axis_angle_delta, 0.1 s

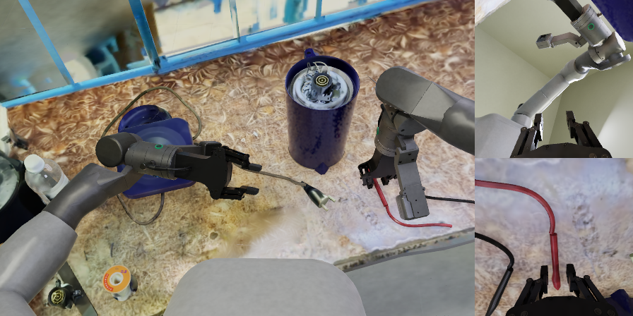R 484 -171 23, 5 2 -100, -29 96 1, 25. L 387 62 183, -22 -97 6, 69 -11 71, 33. Camera -4 -9 845, 54 13 -83, 9 -99 -9

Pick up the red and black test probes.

right position: 0.1 -0.2 -0.5; rotation: -0.96 -0.23 0.18 0.4; gripper: 2.4
left position: 0.0 0.0 0.0; rotation: 0.34 0.80 0.50 0.1; gripper: 3.3
